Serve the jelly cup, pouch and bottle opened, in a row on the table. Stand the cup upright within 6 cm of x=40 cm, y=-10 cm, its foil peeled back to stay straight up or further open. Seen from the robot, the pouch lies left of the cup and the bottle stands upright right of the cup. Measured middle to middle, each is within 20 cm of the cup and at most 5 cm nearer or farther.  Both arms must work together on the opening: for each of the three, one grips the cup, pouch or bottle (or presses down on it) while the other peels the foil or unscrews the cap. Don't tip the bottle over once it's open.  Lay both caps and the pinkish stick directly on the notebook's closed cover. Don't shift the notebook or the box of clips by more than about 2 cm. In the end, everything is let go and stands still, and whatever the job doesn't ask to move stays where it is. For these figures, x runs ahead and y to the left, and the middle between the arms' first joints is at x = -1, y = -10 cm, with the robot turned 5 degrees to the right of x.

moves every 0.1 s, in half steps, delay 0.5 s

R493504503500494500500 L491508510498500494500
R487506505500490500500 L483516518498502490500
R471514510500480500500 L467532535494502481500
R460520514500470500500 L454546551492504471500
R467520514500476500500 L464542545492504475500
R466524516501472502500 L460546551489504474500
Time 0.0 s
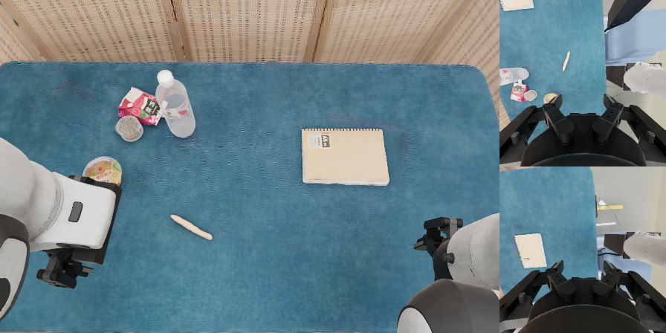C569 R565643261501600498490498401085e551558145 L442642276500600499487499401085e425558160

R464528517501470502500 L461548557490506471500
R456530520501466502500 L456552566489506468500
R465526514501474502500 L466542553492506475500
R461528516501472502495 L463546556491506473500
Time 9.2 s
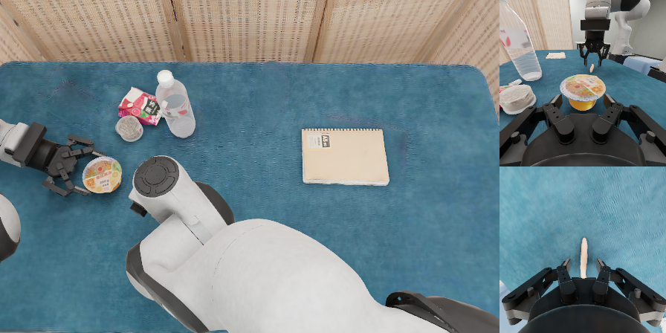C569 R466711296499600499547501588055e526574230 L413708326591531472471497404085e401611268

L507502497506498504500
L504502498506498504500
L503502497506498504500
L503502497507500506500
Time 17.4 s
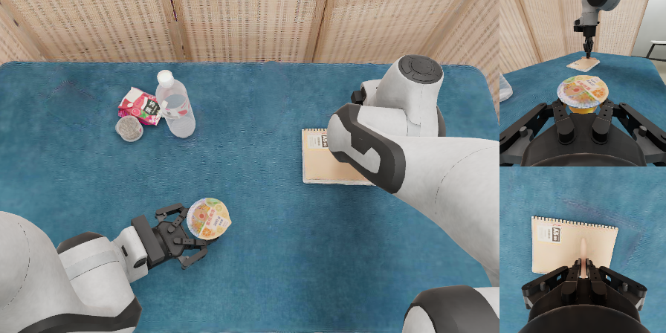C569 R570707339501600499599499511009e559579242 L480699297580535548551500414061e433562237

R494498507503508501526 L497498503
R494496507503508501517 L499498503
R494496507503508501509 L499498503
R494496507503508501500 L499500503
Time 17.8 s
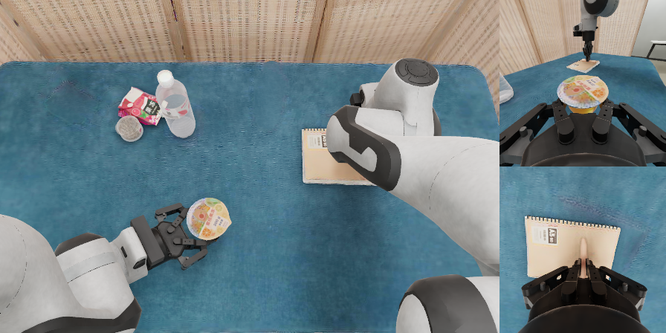C569 R570709340501600498599499510010e559580243 L480699297580535548551500414061e433561237

R494496507503508501500 L497500503
R494496507503508501500 L497500503
R493498505503506501500 L497500503
R497498503 L497500503
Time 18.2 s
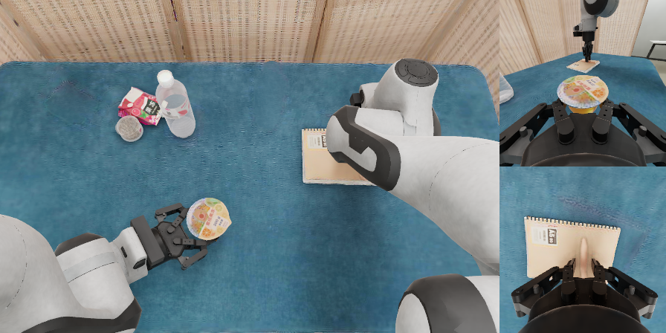C569 R570709340501600498599499510036e559580243 L480699297580535548551500414061e433561237

L497500503
hold
hold
hold
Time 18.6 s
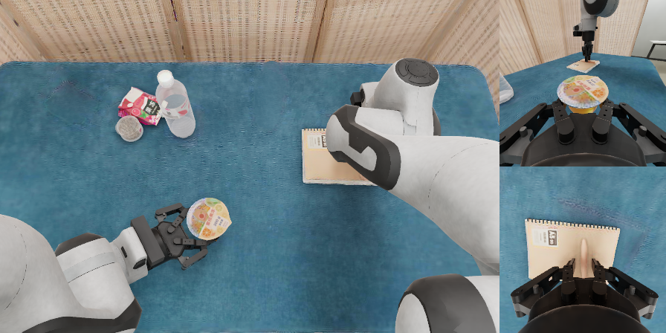C569 R570709341500600499600500507036e559580243 L480699297580535548551500414061e433561237

hold
R497486497499500503500
R497472497500500504500
R489452489501502513500
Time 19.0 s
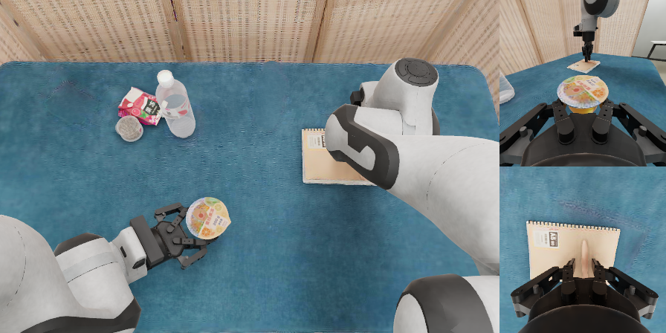C569 R569709341500600500600500507036e559580243 L480698297580535549552501415061e433561237

R483436479503502518500
R471420460503500529500
R460412441503500538500
R466430438500498530500
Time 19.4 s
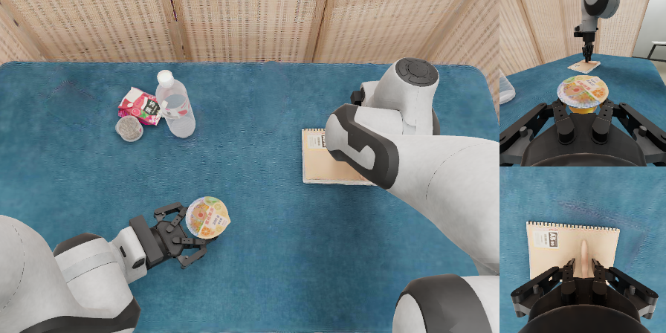C569 R569708341500600500600500506036e559580243 L480698297580534549552501415061e433561237

R458442424501498534500
R443454415502498540500
R449468424501496534500
R446470416502496536495
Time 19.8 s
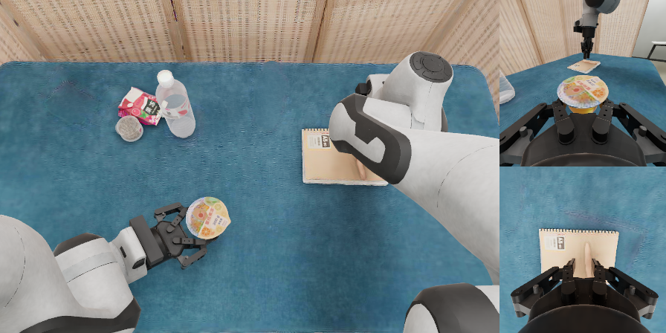C569 R566701342489599504599511502036e560576240 L480699297580534549552500415061e433562237

R440470412503498540495
R447474424503496533500
R444474417504496537500
R436472414504496542500
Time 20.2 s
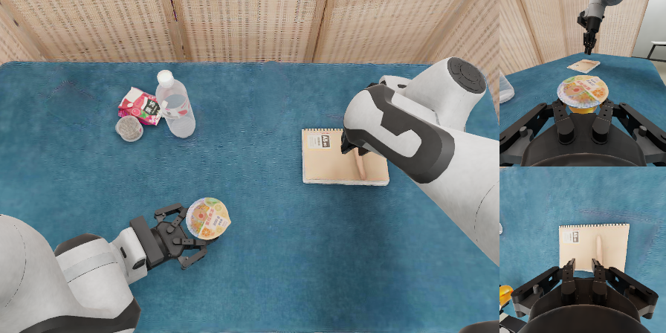C569 R560695335472596507596528499036e564570233 L480699297580534549552500415061e433562237

R445472425504496535500
R443472420504496537500
R435470416506496541500
R444470428506496534500
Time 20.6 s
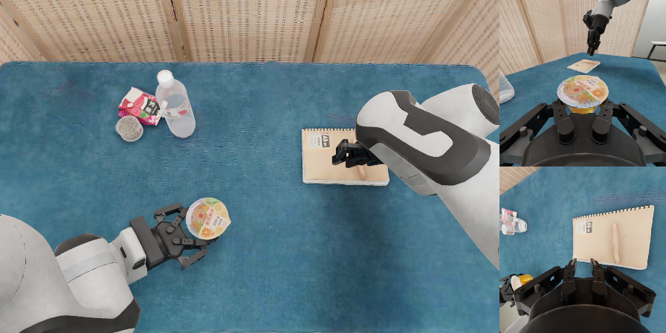C569 R552693327453588511588547497031e566567228 L480699297580534549552500415061e433562237

R442470422504496537500
R437468420507496543500
R446470431506496536500
R442470427507496538495
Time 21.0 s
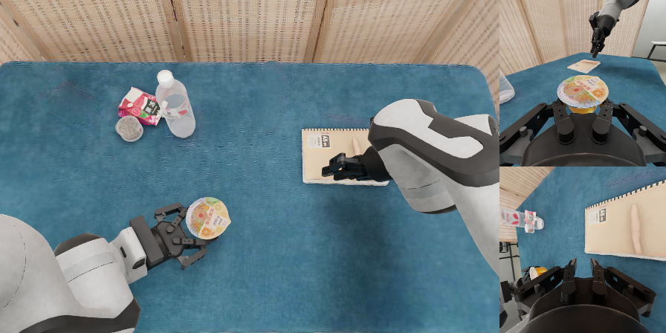C569 R545692320440579513579561496031e568565225 L480699297580534549552500415061e433562237

R436468423507496543495
R443468435508496536500
R440470432508498540500
R432470430509498544500
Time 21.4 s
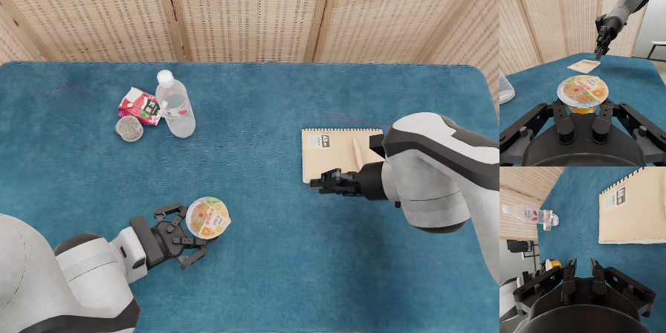C569 R537691312426566515566575495031e569563222 L480699297580534549552500415061e433562237

R441472442509498537500
R434478445508498540500
R423482450508498546500
R436484461508498540500
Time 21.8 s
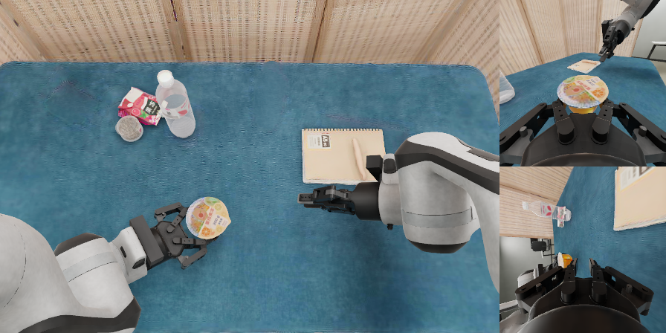C569 R530690304416552517552585495026e570563222 L480699297580534549552500415061e433562237

R431492468508498540500
R431494479510498539500
R431492485509498537500
R436494492510498535495
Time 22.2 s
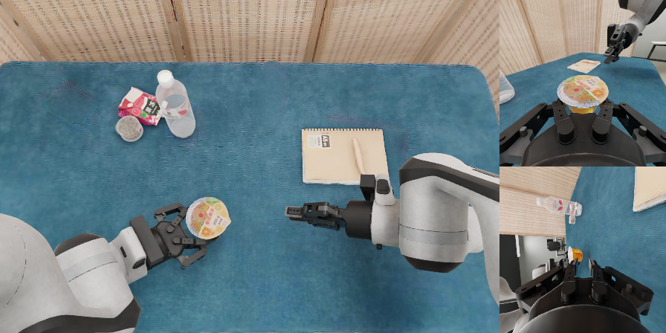C569 R521688296408535519535593495026e572564223 L480699297580534549552500415061e433562237

R445492499508500531495
R455490506509500527500
R462486507510500524500
R470484506508500520500
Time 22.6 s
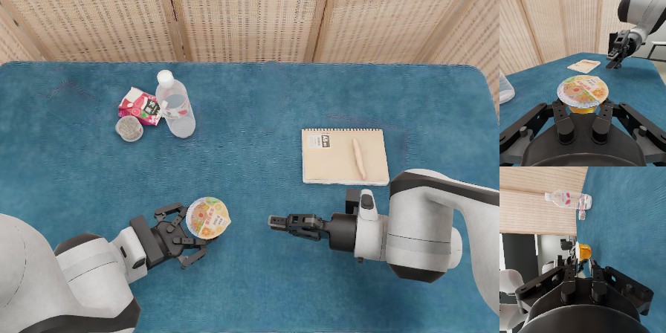C569 R511690292404520519520598496026e576569228 L480699297580534549552500415061e433562237

R473482507509500518500
R473482507509498516500
R473482507509498516500
R471482508509498516500
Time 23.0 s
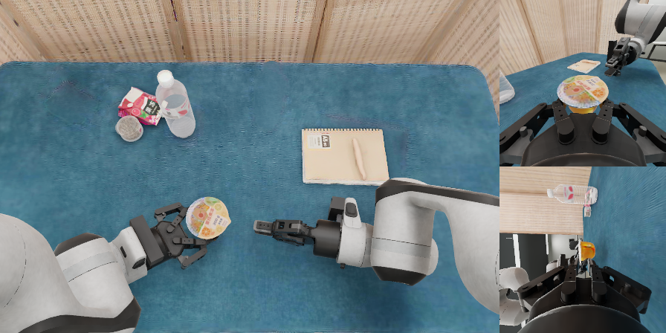C569 R505692291402511519510599496020e579575233 L480699297580534549552500415061e433562237

R474480506510498513500
R480480504509500511500
R484478502508500510500
R487476501508498510500
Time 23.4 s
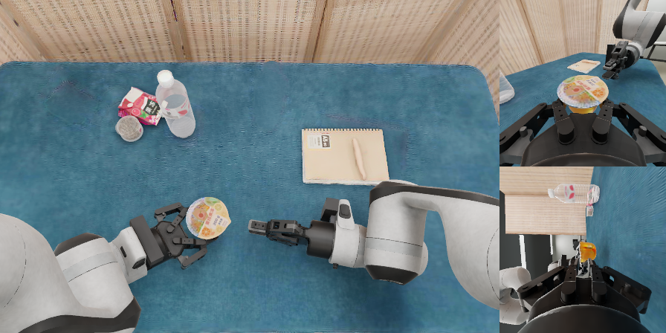C569 R502693292402506520506600496020e580578236 L480699297580534549552500414061e433562237

R489474500508498510500
R489474500510498509500
R489476500509498507500
R489476500508498508500
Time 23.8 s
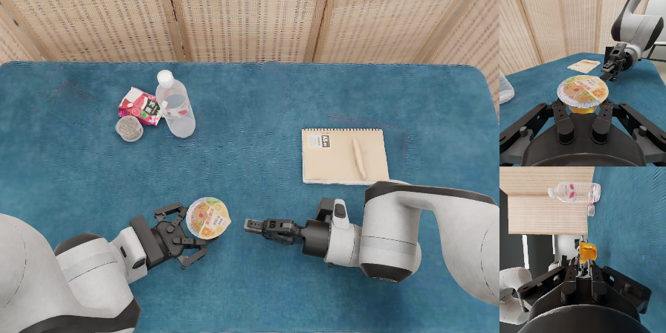C569 R501693293402504520504600496020e581580237 L480699297580534549552500414061e433562237

R489476500508498508500
R489476500508498508500
R489476500508498508500
R489476500508498508500
R489476500508498508500
R491480499508498508500
R496486500506500504500
R500492500
R502494499
R503496501
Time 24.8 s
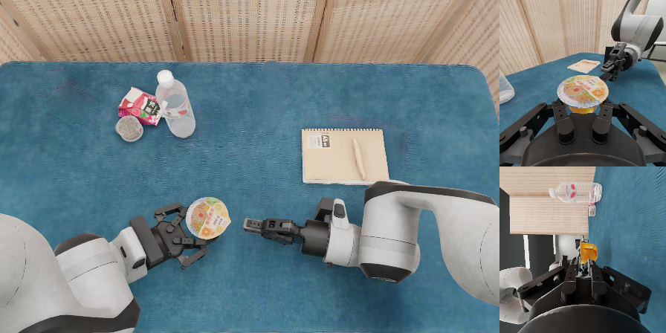C569 R500692293402503520502600497020e581580238 L480699297580534549552500415061e433562237

R502496499
R503496501
R503496501
R503496501
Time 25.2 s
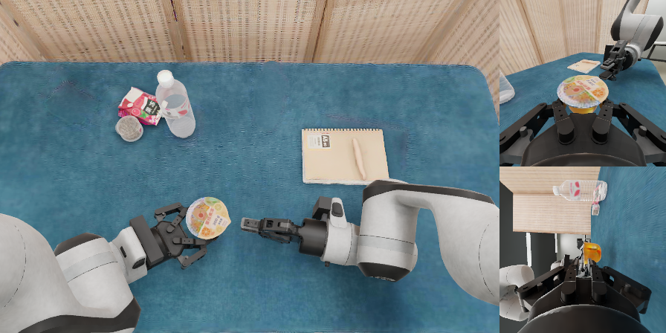C569 R499691293402501519501600500020e581580238 L480699297580534549552500415061e433562237

R503496501
R503496501
R502496499
R502496499
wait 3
R497500497
R490502497
R480502498499502503500
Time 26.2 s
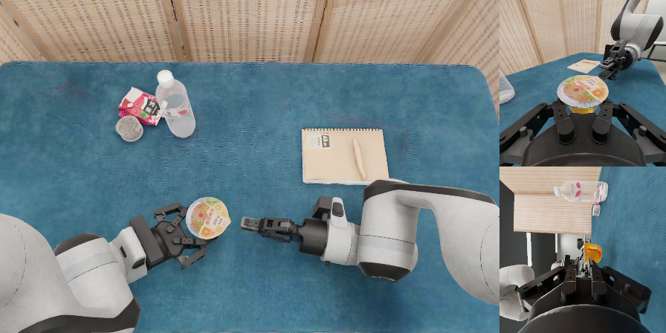C569 R499690293402500519500600500020e581580238 L480699297580534549552500415061e433562237

R473504498
R478506498
R478508498
R480510498
R477510501498500496500
R478510500
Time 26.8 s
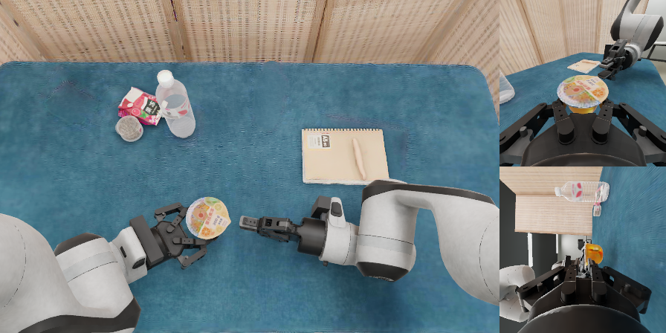C569 R497690293402499520499600500020e581580238 L480699297580534549552500415061e433562237

R477512501
R478514500500500494500
R483514501500500494500
R487516499500500494500
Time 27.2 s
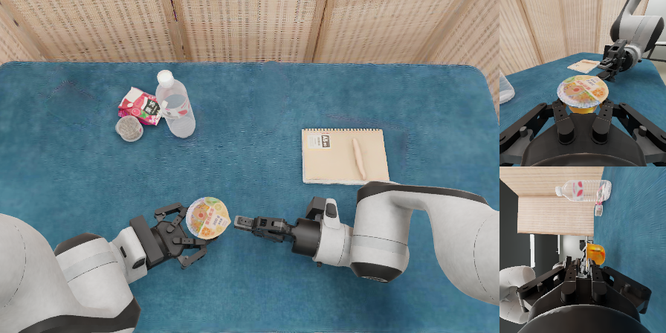C569 R495689294402497521497600500020e581581239 L480699297580534549552500415061e433562237

R488516498499498492479 L506500498
R488516496499498492479 L506500498
R488514496500498494482 L506498498
R488512496500498494491 L506500498
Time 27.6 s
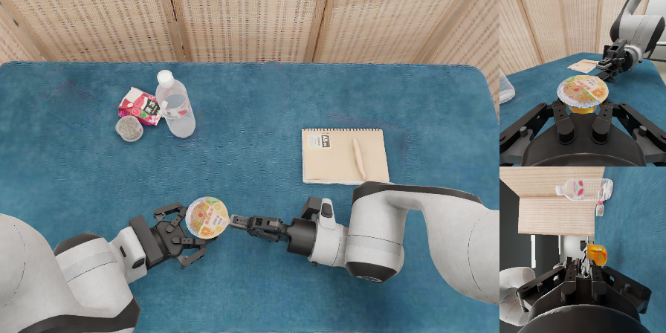C569 R493689294403496522496600500020e580582239 L480699297580534549552500415061e433562237

R488512496498498494500 L506500498
R488512496498498494500 L506500498
R488512496498498494500 L505500496
R488512496498498494499 L505500496
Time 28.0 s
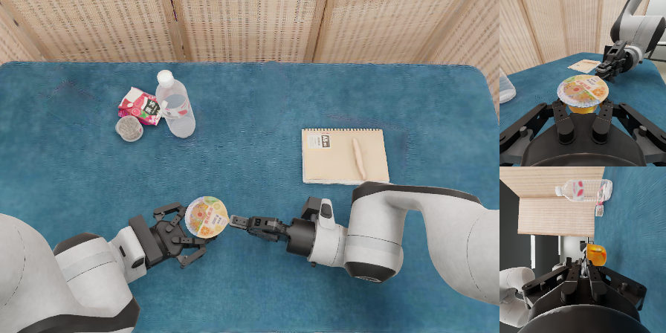C569 R493689294403497523497600500001e580582239 L480699298580534549552500415061e433562237

R488512496498498494499 L505500496
R488512496498498494499 L505500496
R488512496498498494499 L506498498
R490510497500498494499 L506498498
R492508497 L508496499
R493506499 L510494498
R495504498 L510492498
R495504498 L510492498
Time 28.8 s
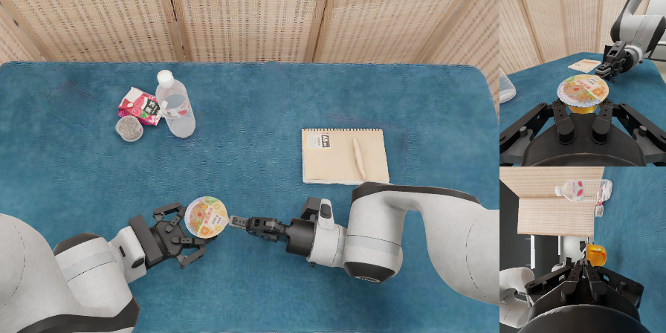C569 R492690294403497523497600500001e580582239 L479699297580535549552500415061e433562237

R495504498 L510492498
R495504498 L510492498
R495504498 L510492498
R495504498500498496519 L510492498
R495504498500498496519 L510492498
R493504499498498496517 L510492498
R493504499499498498509 L510492498
R495502498 L506494500
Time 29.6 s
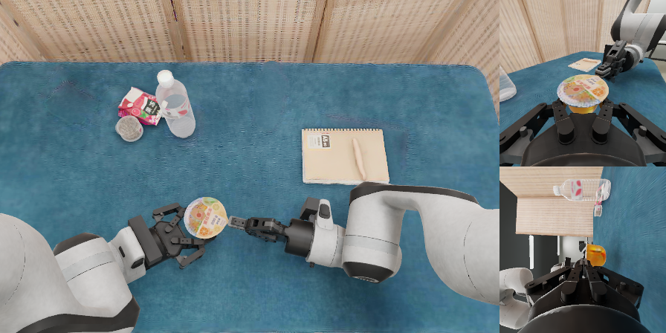C569 R492690294403498523498600500001e579582240 L479700297579535549553500415061e433562237

L499496503
L490498506
R505502502 L485498506
R505502502 L485498506
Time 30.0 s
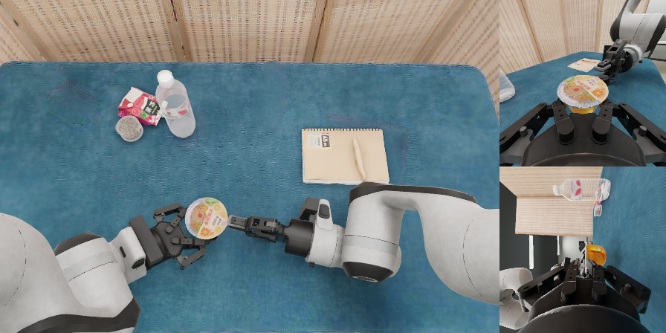C569 R492691294403498522498600500021e579582240 L480699297580535548551500414061e433562237

R505502502 L485498506
R505500502 L485500506
R503498503500500500486 L484502504
R501498502500498500486 L486502503
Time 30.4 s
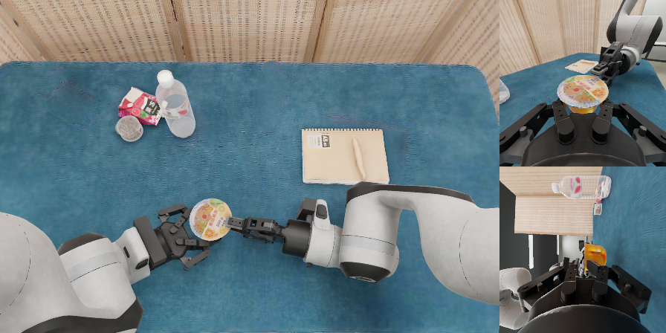C569 R491691293402499522498600499021e579582240 L482699296581534547550500414061e434562237

L488502503
R497494503501498502504 L487504501
R497494503501498502514 L487504501
R497494503501498502512 L489502500
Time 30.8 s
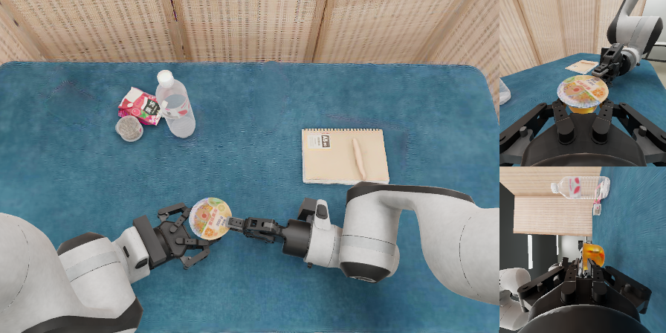C569 R491691293402499522499600499018e579582240 L482698297581534548551500414061e434562237

R496496502500498500505 L489502500
R499496503 L489502500
R499496503500500500480 L489502500
R499496503500500500480 L489502500
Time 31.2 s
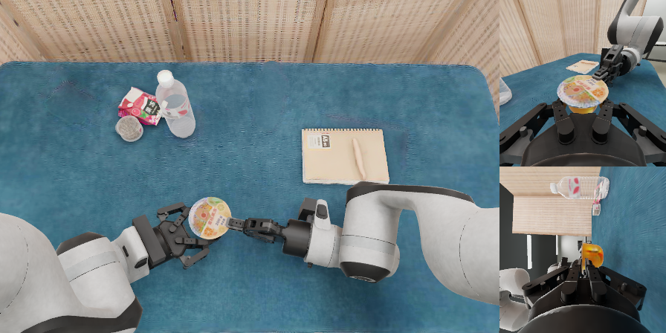C569 R491692294402500522500600499015e579582240 L481698297581534548551501414061e433562237

R499496503501500502482 L489504500
R499494503501500502491 L493504499
R501494502 L494502500
R501494502 L494502500
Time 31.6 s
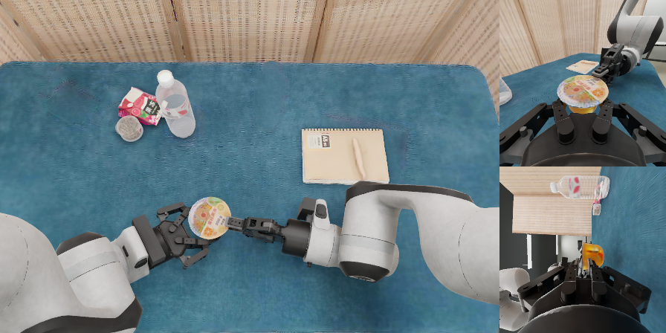C569 R491692294402500522500600499018e578582240 L481698297581534548551500414061e433562237

R501494502501500502495 L496502500
R501494502 L496502500
R501494502 L496502500
R501494502 L496502500
